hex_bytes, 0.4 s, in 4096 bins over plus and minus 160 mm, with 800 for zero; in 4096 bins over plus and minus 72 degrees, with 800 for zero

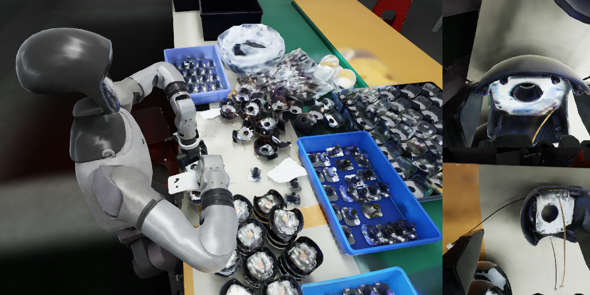R -62 618 336, -21 97 11, -16 -14 98, 80. L -94 676 483, 9 98 -17, 87 1 49, 72. Camera 697, 0 77 64, 100 0 0

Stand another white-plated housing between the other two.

80080080080080080000A80B7DB80B7F37F88033FE
